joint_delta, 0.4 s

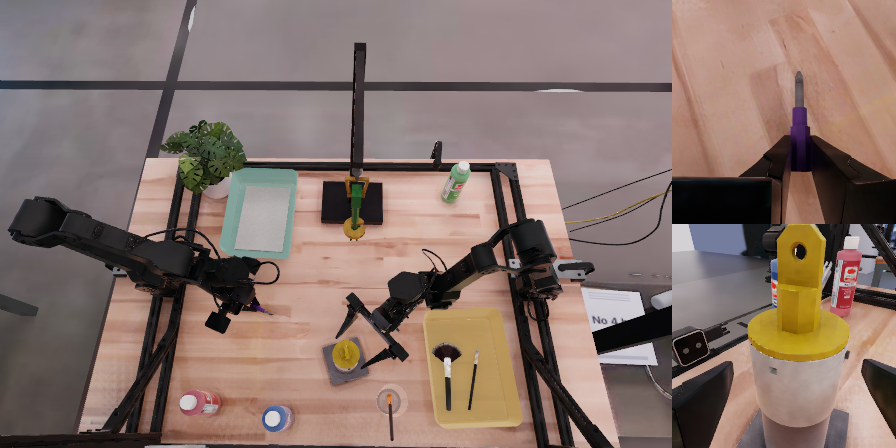R joints 10 118 41 65 -31 -6, -165 -12 100, -65 74 -19, 75 66 0, 79. L joints -8 62 20 -18 7 13, -59 225 53, -19 -49 -85, -92 39 -2, 12. Camera -296 12 1025, 43 2 -90, 1 -100 -1

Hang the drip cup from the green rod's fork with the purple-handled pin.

R508512516497509505501 L500500500500500500488
